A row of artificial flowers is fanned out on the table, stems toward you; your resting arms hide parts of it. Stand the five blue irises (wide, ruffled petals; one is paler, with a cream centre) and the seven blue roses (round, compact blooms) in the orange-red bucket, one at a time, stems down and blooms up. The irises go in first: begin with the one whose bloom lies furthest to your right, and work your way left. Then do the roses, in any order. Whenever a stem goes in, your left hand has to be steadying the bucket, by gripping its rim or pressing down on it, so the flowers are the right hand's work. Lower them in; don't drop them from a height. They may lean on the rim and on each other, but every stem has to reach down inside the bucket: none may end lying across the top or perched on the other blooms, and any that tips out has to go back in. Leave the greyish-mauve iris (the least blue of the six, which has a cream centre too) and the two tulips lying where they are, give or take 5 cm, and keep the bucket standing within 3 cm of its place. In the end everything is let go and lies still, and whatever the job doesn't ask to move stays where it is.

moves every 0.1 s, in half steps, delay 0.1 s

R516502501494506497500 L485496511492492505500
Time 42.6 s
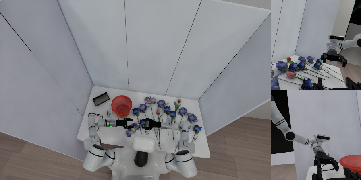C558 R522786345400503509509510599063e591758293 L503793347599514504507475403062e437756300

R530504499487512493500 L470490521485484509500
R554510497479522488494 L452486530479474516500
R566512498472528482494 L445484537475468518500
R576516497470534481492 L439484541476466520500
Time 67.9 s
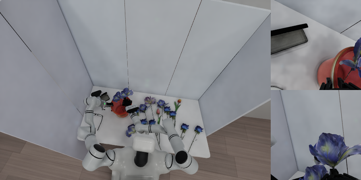C558 R483780400460521589591515538001e563739320 L452805393533589533592462511021e429741315

R498566472492500501499
R496554476492498501499
R498542482
R499538484496500500500
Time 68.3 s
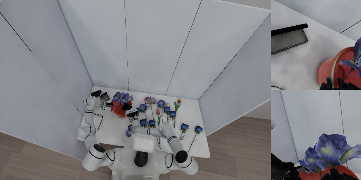C558 R483792396460525588591517537001e561744316 L452805393533589533592462511021e429741315

R499522490
R495510492
R498502496
R498502496
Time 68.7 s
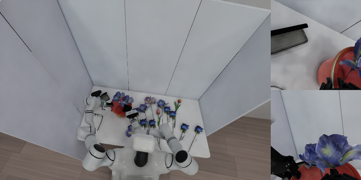C558 R483796394460526588592517537000e560746314 L452805393533589533592462511021e429741315

hold
hold
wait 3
R500502500500500500530
R500502498500500500530
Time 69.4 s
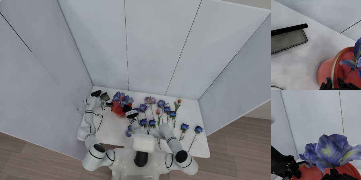C558 R482796394460527588591517537003e560746314 L452805393533589533592462511021e429741315

R502500498500500500523
R504500496500500500506
R516502475498500496500e527514492
R528504455494500497500e543520488
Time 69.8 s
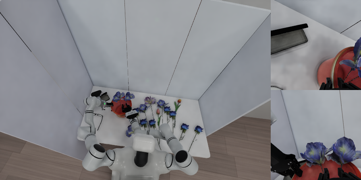C558 R482796392459527587591517537029e561746314 L452805393533589533592462511021e429741315

R532502455
R537498463498500498500
R540480476500488498500
R552464495500482498500
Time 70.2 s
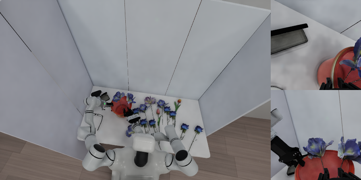C558 R486796382456531585590518540029e571748313 L452805393533589533592462511021e429741315

R589476508489486491496e620456514
R609496503477490484500e623440509
R631520501466502483495
R632532496464510481500
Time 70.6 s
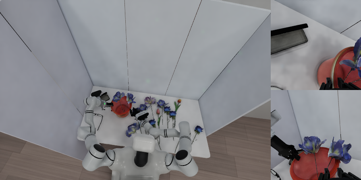C558 R503793380451543575587517547026e592738316 L452805393533589533592462511021e429741315

R628536495464514479500
R624540495466516477500
R622540497468520479500e529438506
R620538498470522479500e522450500
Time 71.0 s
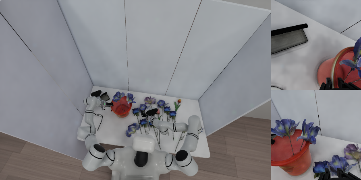C558 R528802378466568565593514533024e603721320 L452805393533589533592462511021e429741315

R623538503472526480500
R623534511476528478500
R621528526486528477494
R616524536492528477494e500510498
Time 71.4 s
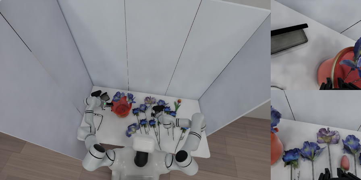C558 R553810379489583554599504514023e605713321 L452805393533589533592462511021e429741315

R597536534492524479494e494536497
R576554521490522483500
R545552508489514489500
R522542502489508493500
